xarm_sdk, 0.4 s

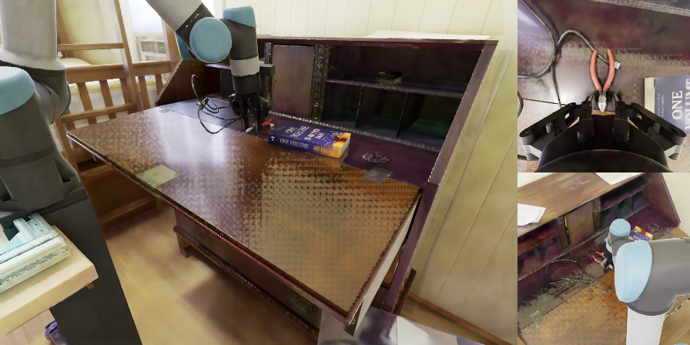R 521 -108 22, 17 3 -99, 17 -98 0, 36. Camera -31 -644 271, 65 60 -47, 68 -74 0
arm.set_servo_cartesian([520.8, -108.4, 22.0, -179.9, -9.9, 10.0])
arm.set_gripper_position(359)

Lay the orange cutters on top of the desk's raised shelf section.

arm.set_servo_cartesian([519.9, -106.4, 21.0, -179.8, -9.8, 10.2])
arm.set_gripper_position(358)
